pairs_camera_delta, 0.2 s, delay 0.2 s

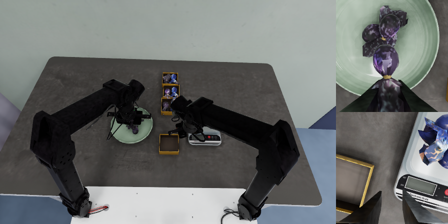R 84 87 830, -1 36 93, 96 -26 11, 24. L -152 51 840, 1 48 88, 100 7 -5, 20. Camera 827, 0 -55 -83

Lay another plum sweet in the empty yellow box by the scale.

R: position x=+21 y=-14 z=-1 rotation rx=-2.9 ry=-7.4 rz=-12.5 grip=+1 | L: position x=+45 y=+20 z=-9 rotation rx=+7.6 ry=+1.8 rz=+0.9 grip=-18
